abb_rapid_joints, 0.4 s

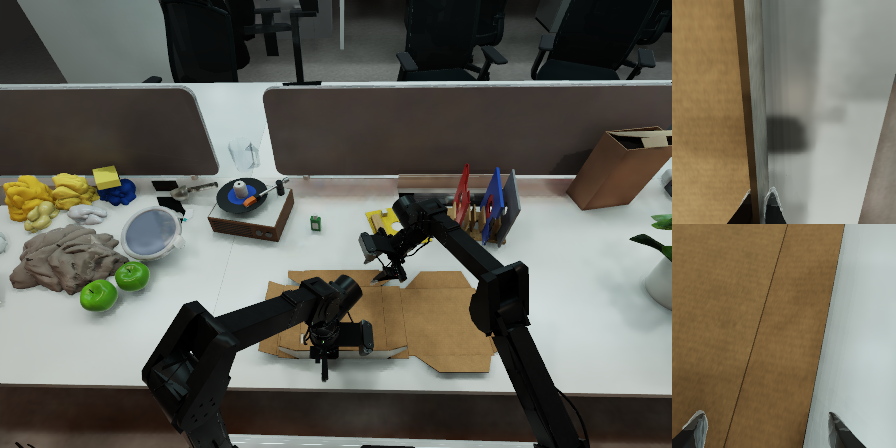R joints 22 155 144 -73 -39 -79, 451 6 44, -17 62 -77, 97 26 0, 59. L joints -39 98 62 -52 -2 50, 232 121 39, -1 1 -100, -100 -2 1, 3. Camera -66 76 819, 66 3 -75, 2 -100 -2
T_ROB_R: MoveAbsJ [22.3,155.4,143.6,-72.5,-38.5,-79.3], vmax, fine, tool0;
T_ROB_R: g_MoveTo 59.2;
T_ROB_L: MoveAbsJ [-39.0,98.0,61.9,-52.3,-2.4,50.3], vmax, fine, tool0;
T_ROB_L: g_MoveTo 2.6;

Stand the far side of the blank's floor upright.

T_ROB_R: MoveAbsJ [22.7,156.7,143.4,-71.0,-38.7,-79.6], vmax, fine, tool0;
T_ROB_R: g_MoveTo 60.2;
T_ROB_L: MoveAbsJ [-39.1,98.6,61.7,-50.5,-2.4,51.0], vmax, fine, tool0;
T_ROB_L: g_MoveTo 0.0;
